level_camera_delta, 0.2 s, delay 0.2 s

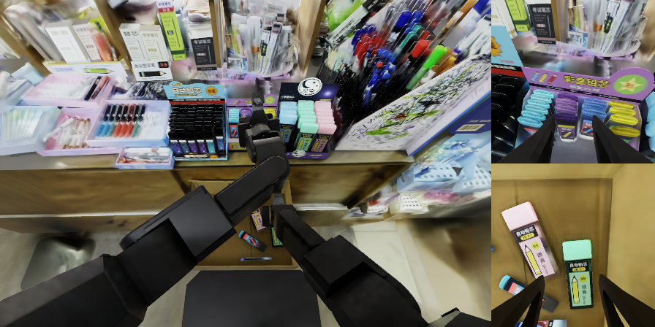R 107 792 233, -1 97 24, 100 1 1, 57. L 17 464 417, -18 38 91, 98 0 19, 39. Base. Camera 882, 0 86 50, 100 0 0

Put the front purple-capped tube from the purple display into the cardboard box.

R499500499500500500501 L499501500500500501501 B500500500
